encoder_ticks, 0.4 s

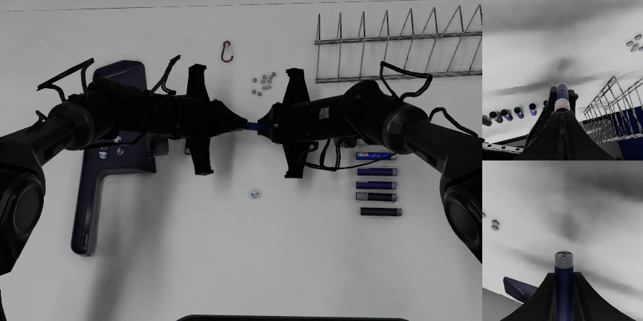R joints 27 129 -81 67 26 54, 428 17 46, 30 61 -74, -93 2 -36, 12. L joints -13 121 -71 -74 42 -45, 417 62 78, 23 -71 -67, 97 9 24, 2. Camera 0 -18 863, 41 8 -91, 3 -100 -8
2360,3517,1123,2807,2346,2661,12,1901,3429,1237,1202,2521,1539,2

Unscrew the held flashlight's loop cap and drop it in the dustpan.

2345,3474,1174,2722,2351,2730,0,1944,3373,1263,1265,2524,1464,0
